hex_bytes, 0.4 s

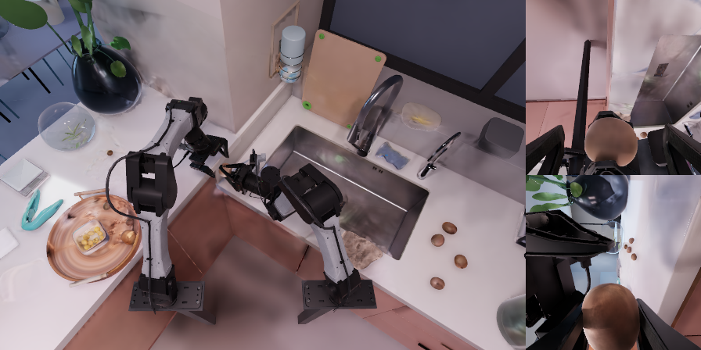R -120 871 507, -89 5 46, 6 100 1, 38. L -141 861 523, 41 90 -15, 49 -7 87, 81. Camera 968, 1 87 49, 100 -1 0

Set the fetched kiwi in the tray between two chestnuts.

8008068507EF7FB800AAA7A080586B8038077F52B6
